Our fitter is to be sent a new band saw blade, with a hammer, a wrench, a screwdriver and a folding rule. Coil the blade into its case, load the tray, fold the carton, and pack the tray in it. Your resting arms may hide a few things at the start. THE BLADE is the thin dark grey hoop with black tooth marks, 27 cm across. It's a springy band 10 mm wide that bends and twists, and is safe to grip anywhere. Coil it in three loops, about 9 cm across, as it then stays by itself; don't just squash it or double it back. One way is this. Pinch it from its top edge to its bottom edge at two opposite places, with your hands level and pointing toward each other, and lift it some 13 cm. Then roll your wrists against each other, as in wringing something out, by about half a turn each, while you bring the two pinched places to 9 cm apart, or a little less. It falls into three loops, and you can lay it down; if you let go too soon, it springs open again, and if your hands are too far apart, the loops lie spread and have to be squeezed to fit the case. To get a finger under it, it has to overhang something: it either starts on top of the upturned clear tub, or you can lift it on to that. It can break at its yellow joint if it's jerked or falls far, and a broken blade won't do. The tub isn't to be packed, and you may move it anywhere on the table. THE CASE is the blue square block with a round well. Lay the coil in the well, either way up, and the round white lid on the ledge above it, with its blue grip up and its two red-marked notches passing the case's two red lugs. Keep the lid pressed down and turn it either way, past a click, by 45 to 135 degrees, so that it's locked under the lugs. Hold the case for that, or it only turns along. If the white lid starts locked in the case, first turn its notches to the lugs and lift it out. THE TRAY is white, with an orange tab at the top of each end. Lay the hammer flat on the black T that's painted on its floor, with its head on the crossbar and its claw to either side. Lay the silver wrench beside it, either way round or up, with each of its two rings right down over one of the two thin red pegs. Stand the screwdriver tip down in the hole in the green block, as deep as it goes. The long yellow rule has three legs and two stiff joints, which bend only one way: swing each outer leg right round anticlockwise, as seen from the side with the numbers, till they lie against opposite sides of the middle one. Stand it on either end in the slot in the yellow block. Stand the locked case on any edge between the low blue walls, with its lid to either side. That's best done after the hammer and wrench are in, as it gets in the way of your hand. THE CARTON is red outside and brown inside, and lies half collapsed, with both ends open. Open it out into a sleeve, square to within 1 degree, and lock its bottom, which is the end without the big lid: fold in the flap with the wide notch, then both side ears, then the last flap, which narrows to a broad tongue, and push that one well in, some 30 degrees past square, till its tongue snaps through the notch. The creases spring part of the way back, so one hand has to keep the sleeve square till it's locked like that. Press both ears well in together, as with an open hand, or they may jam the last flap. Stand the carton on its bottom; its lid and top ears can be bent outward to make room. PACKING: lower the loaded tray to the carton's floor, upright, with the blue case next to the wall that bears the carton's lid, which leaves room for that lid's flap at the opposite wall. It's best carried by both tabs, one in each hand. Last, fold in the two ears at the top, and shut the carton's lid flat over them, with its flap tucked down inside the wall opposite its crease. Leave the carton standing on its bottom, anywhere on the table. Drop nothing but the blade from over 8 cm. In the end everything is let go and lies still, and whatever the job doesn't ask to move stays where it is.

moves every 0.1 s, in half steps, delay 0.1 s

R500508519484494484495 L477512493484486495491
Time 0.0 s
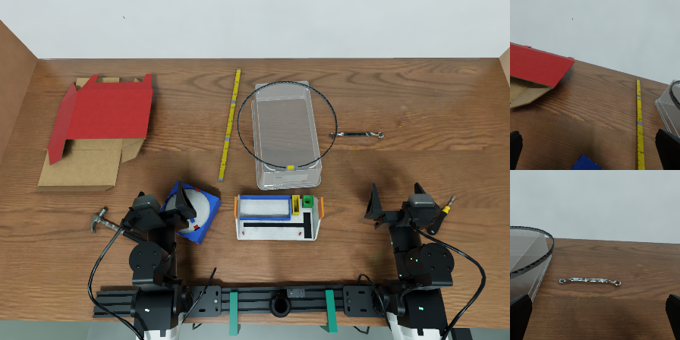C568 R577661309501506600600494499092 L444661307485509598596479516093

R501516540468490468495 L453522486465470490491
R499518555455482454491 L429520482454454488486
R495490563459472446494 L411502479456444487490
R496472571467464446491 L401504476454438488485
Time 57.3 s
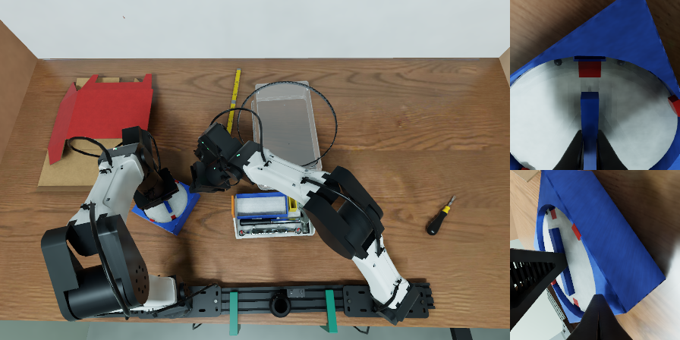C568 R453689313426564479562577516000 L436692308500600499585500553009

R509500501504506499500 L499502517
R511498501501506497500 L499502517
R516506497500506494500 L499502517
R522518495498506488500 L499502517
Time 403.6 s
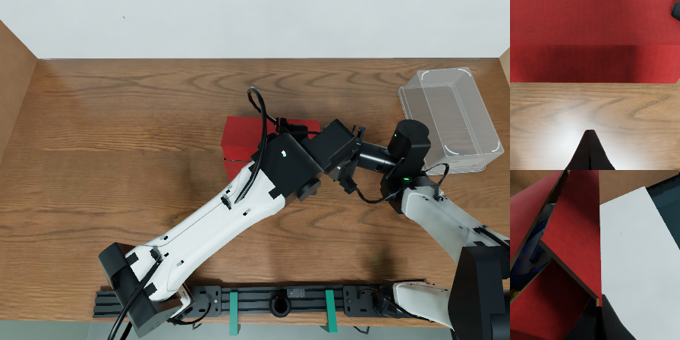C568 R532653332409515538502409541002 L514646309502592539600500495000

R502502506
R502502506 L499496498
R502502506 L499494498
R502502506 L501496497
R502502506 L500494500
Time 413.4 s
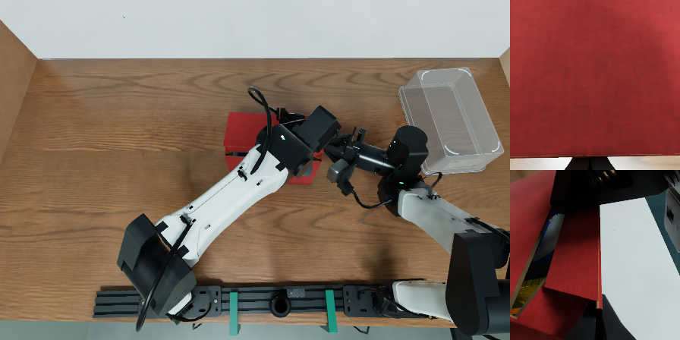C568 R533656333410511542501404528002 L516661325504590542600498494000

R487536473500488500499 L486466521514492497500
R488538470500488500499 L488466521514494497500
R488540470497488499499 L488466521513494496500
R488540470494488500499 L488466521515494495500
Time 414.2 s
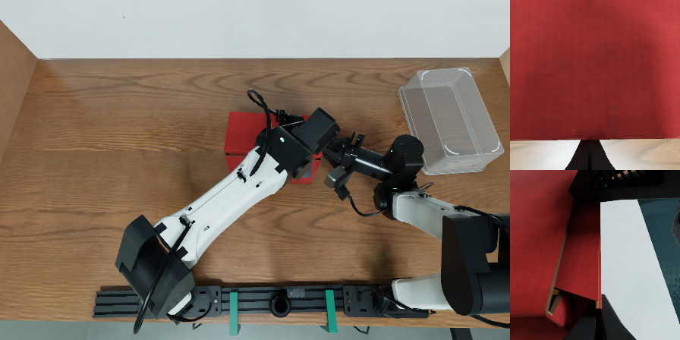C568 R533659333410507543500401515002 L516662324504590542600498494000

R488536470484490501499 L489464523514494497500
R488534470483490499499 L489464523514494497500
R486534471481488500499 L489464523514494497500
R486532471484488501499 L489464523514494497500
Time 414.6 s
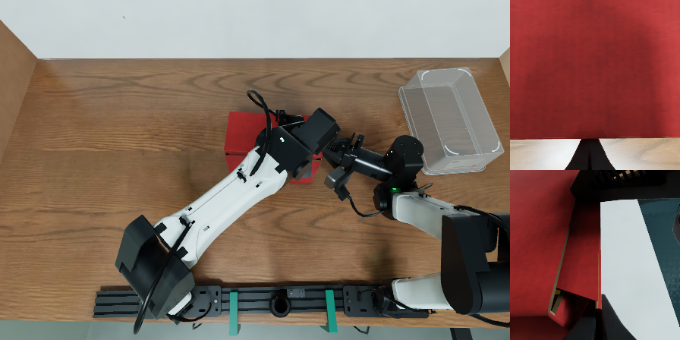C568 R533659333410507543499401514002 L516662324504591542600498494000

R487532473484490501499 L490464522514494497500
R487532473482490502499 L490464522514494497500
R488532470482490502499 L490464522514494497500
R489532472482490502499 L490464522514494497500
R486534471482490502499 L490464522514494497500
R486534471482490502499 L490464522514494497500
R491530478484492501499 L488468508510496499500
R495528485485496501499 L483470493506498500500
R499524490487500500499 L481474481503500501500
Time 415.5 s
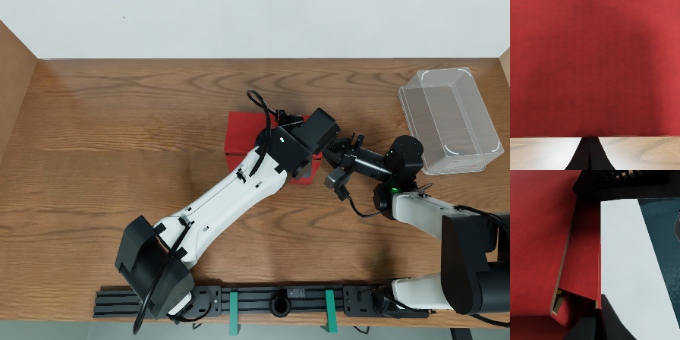C568 R533659333410507543499401514002 L515661324504590543600498495000

R503522497487504500499 L481486468494504502500
R503522497487504500499 L487488468489504504500
R500522494487502500499 L494486470486506503500
R500522494487502500499 L503476497489506499500
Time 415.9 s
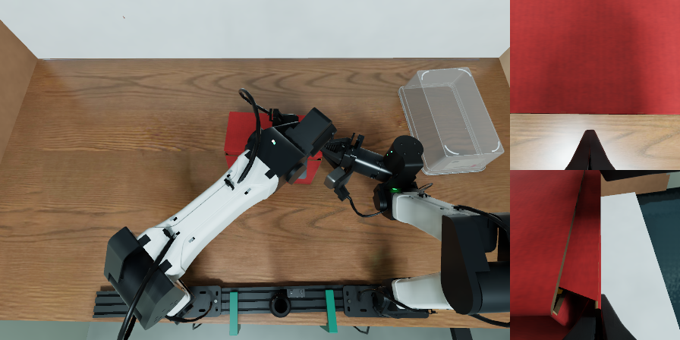C568 R533659333410507543499401514002 L511656322502590544600501495000

R503522495487502500499 L509468520494506496500
R503522495487502500499 L505484540492506496500
R500522494487502500499 L497512549487506500500
R500522494487502500499 L501540534486508503500
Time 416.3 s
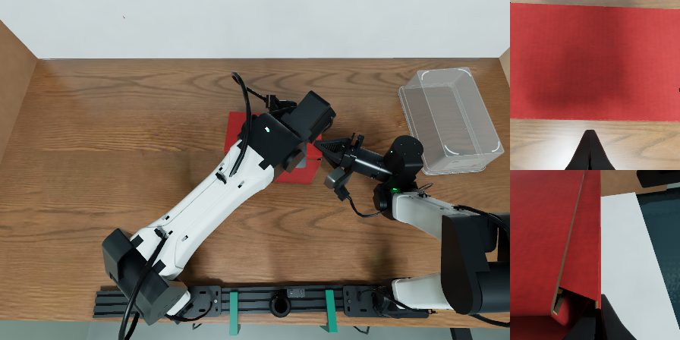C568 R533659333410507543499401514002 L510649327503588547600499497000

R501522496487502500499 L505552515485510501500
R501522496487502500499 L511558503487512498500
R500522494487502500499 L506572492484510501500
R501512496494502500514 L504562486482510502500
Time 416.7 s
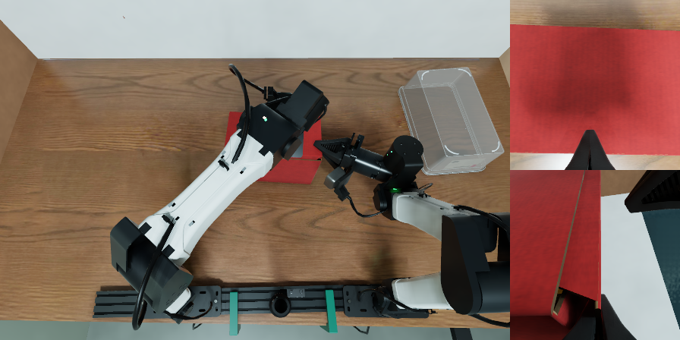C568 R533659333410507543499401514002 L510652332503588547600499497000

R501502497500500500508 L506546485484508501500
L506534487485508501500
R499506498491500503500 L506534487485508501500
R515504489487500504500 L506534487485508501500
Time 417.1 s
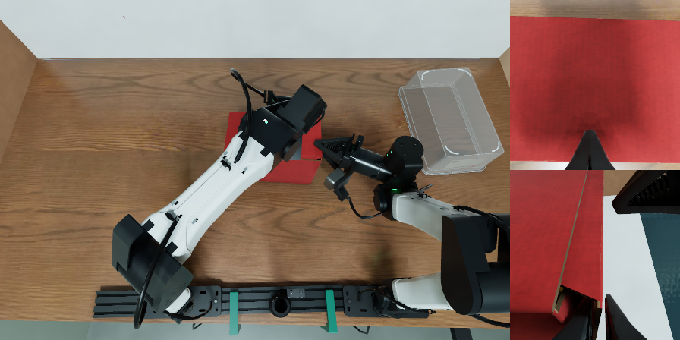C568 R533659333410507544497400508010 L510655332502589546600499496000

R532504481485500507500 L506534487485508501500
R544502473485500507500 L506534487485508501500
R549496465485498507500 L506534487485508501500
R549484458487494506505 L503544482482508502500
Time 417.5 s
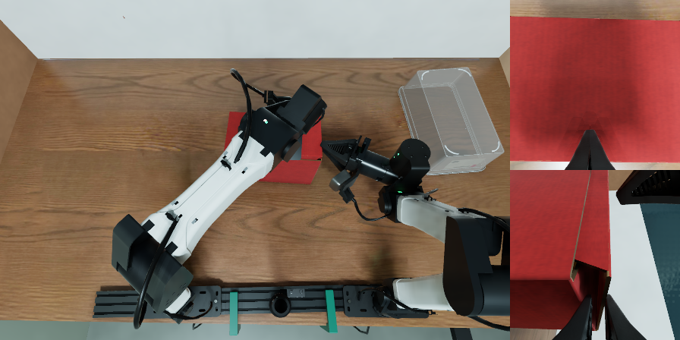C568 R538660332412507546496400509009 L510655332502589546600499496000

R551474456490492508505 L501552478480508502500
R550456454494492506512 L501552478480506502500
R546452453494490506510 L502548480480506504500
R539446460500490506505 L499552479480504504500
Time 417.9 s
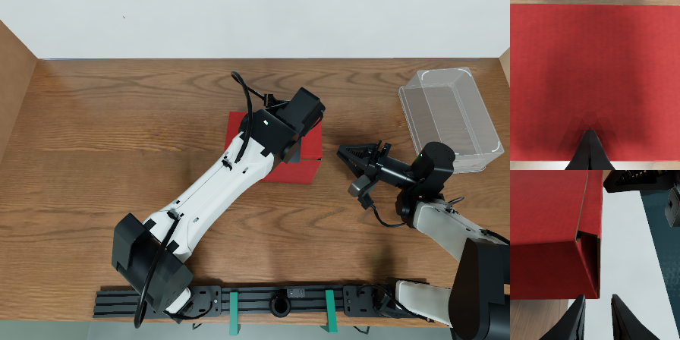C568 R548658328413510548497401515021 L509657331502590544600500495000

R523450473504490507500 L499550479480504504500
R519448481506490506507 L499556477478504505500
R520454483500492506507 L498556475478504505500
R522450484500492506500 L498558475477504506500
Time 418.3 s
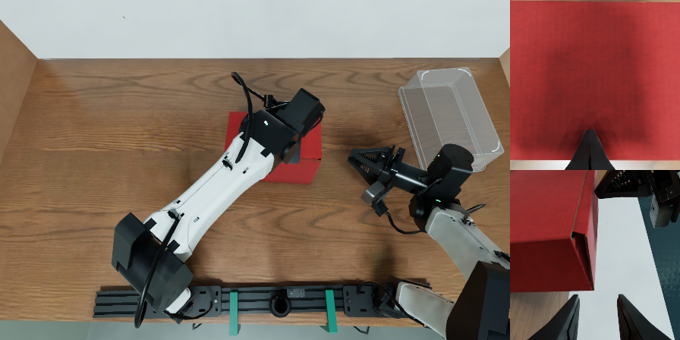C568 R553656324412509546497401515028 L509658330502590543600500495000

R518450485506492504500 L498556475477504506500
R515452487508492504500 L499552477478504505500
R510456491506494504500 L499550477478504505500
R506460494506494504500 L498556473477504506500
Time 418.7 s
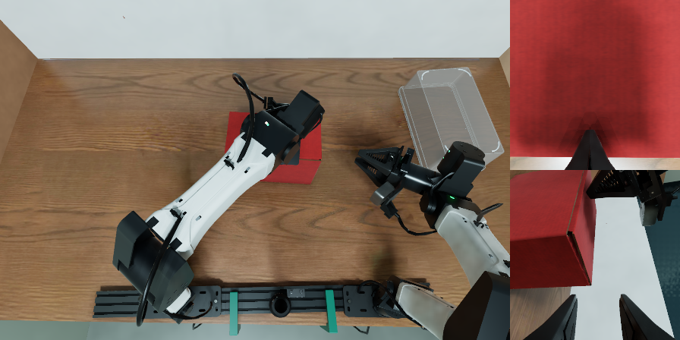C568 R555653322412510546497401515029 L509659330501591542600501495000

R503464495502496506500 L495560472475504506500
R503468495500496506500 L494564468473504507500
R503468495498496507500 L494560470475504506500
R503470495496496508500 L497558472475504506500
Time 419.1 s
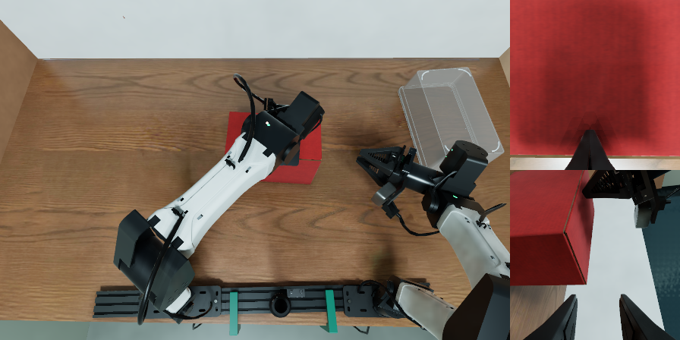C568 R556652322411509545496401512029 L509660330500591541600502495000

R503470495496496508500 L497558472475504506500
R503468495496496508500 L497558472477504506500
R501468496497496509500 L497558472477504506500
R501468496497496509500 L497558472475504506500
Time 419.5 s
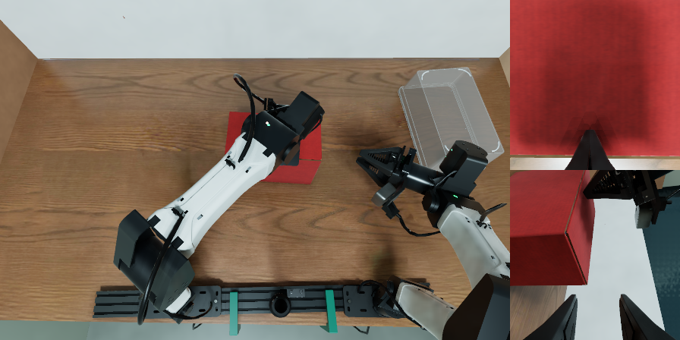C568 R556652322411509545495401511029 L509660330500591541600502495000

R500472494493496511500 L494560470475504506500
R499478492489496510500 L497558472477504506500
R499478492489496510500 L497558472475504506500
R499476492490496509500 L494558470475504506500
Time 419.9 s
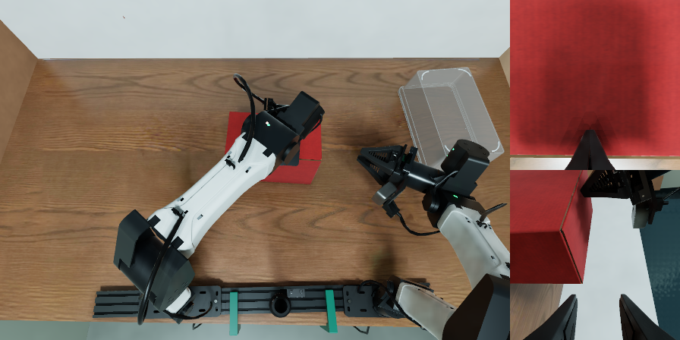C568 R556651322411509545495401510029 L509660330500591541600502495000

R500474494492496509500 L497558472477504506500
R502474493492496509500 L497558472477504506500
R502472493494496508500 L494558470475504506500
R501470496496496508500 L494558470475504506500
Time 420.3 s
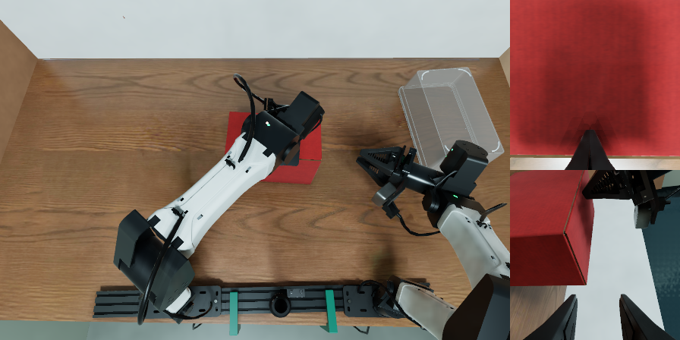C568 R556652322411509545496401513029 L509660330500591541600502495000

R501468497496496508500 L497558472475504506500
R501470497497496509500 L497558472477504506500
R501470497497496509500 L497558472477504506500
R500474494490496509500 L497558472475504506500
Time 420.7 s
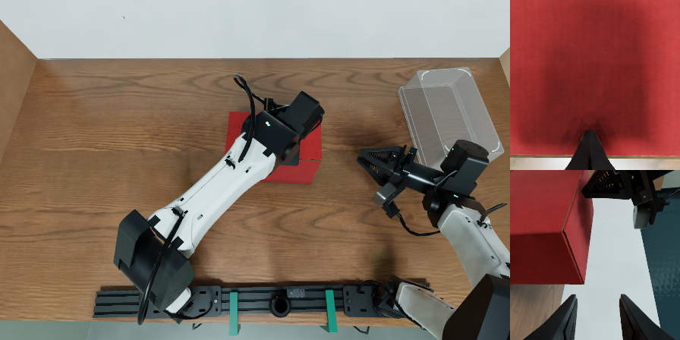C568 R556651322411509545495401509029 L509660330500591541600502495000

R499480492487496511500 L494560470475504506500
R500476494492496509500 L497558472477504506500
R501472496496496508500 L497558472475504506500
R501472496496496508500 L494558470475504506500
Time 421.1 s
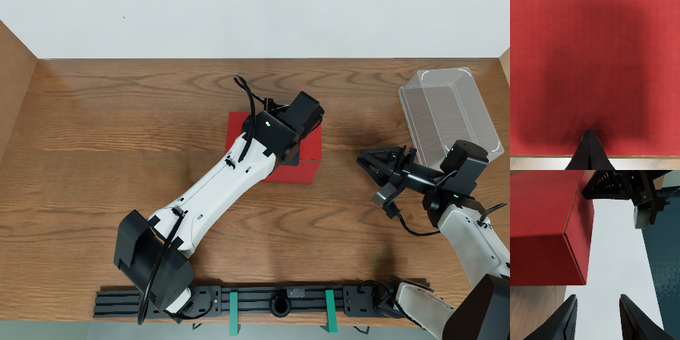C568 R556652322411509545496401512029 L509660330500591541600502495000

R501472496496496508500 L497558472477504506500
R501472496494496508500 L497558472477504506500
R501472496494496508500 L494558470475504506500
R501470496494496508500 L494558470475504506500
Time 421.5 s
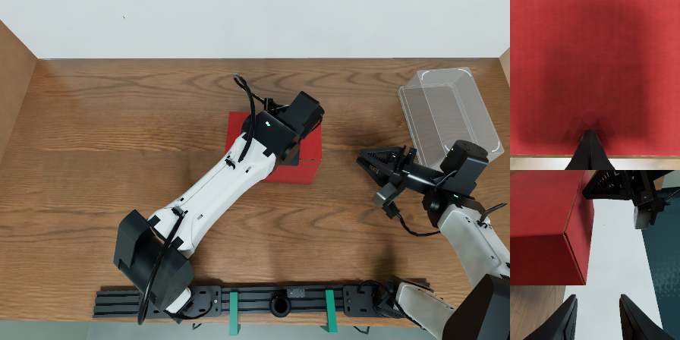C568 R556652322411509545495401512029 L509660330500591541600502495000

R501470497495498510500 L495558472475504506500
R501470497497498509500 L497558472477504506500
R500476494489496510500 L497558472477504506500
R498486488483496512500 L495558472475504506500
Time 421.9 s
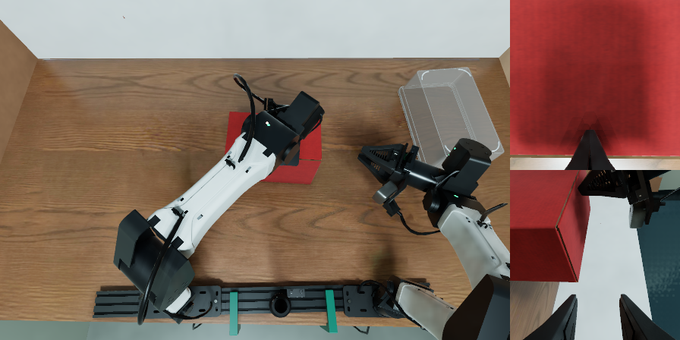C568 R556651323411508546495400508029 L509660330500591541600502495000

R499480492490496509500 L494558470475504506500
R500474494496496508500 L497558472475504506500
R500476494494496508500 L497558472477504506500
R500476494494496508500 L497558472477504506500
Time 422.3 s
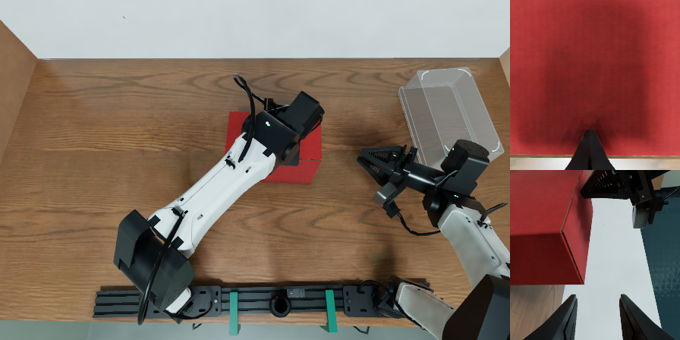C568 R556651322411509545496401511029 L509660330500591541600502495000

R502476493494496508500 L497544478480504504500
R500476494492496509500 L499530484485504501500
R500476494492496509500 L501516491491504499500
R501474496494496508500 L503502497496504495500
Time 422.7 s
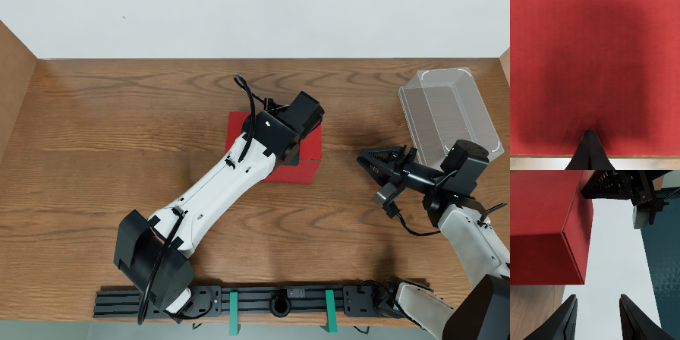C568 R556652322411509545495401511029 L509660330500591541600502495000

R501474496494496508500 L503480495498504494500
R503474495492496509500 L502460493498504494500
R501474496492496509500 L494434483498504494514
R501472497496498508500 L494414481499504492506
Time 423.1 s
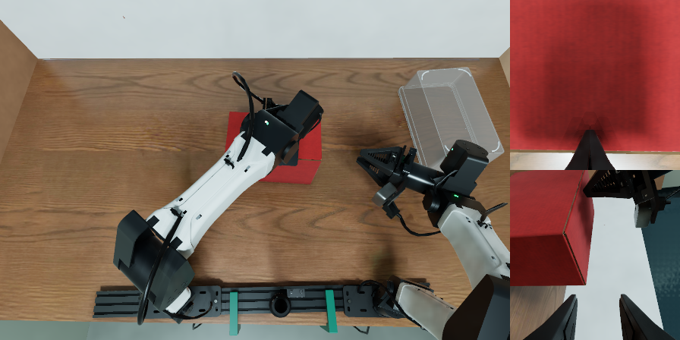C568 R556652322411509545496401512029 L508659329500592540600503495001

R501470497497498509500 L479410467499504492509
R503474495493498511500 L466410454499504490505
R499482490485496511500 L454414444497504491515
R498486488485496511500 L453416440497504491511
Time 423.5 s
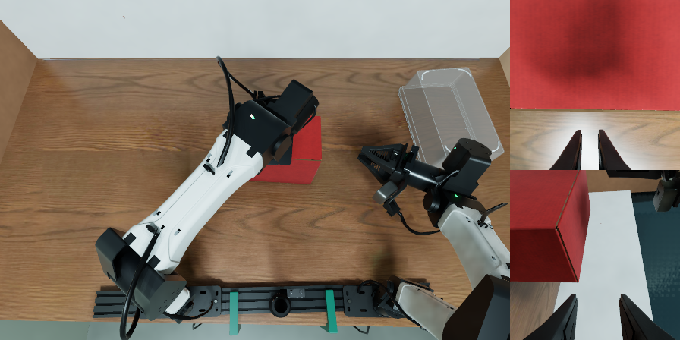C568 R556650323411508546495401509029 L502647323499592538600503495014

R499482492490496509500 L459428446495506491513
R500478494494496508500 L467438452495506491508
R500478494494496508500 L484462470495506491500
R500478494494496508500 L498478482497506492500
